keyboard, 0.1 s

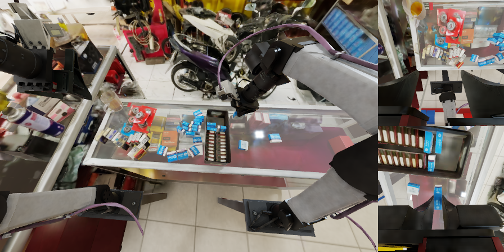R 193 416 285, -37 93 -1, -2 1 100, 15. L -334 250 242, 5 88 47, 100 -1 -8, 87. Camera 550, -2 88 48, 100 2 0

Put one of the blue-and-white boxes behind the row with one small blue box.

R> a13 w3 e1 x15
